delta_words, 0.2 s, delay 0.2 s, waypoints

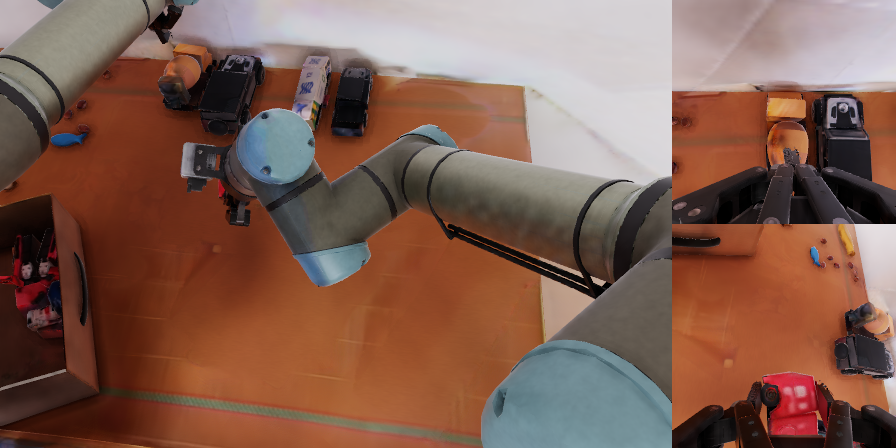R -193 705 515, -36 81 46, 10 -46 88, 55. L -346 686 835, 4 98 20, 99 -1 -17, 0. Camera 856, -5 85 53, 100 5 0

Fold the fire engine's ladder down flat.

R left 13 up 34 near 35 tipaway 12 ccw 24 tipright 2 close 41 L down 1 tipaway 0 close 1
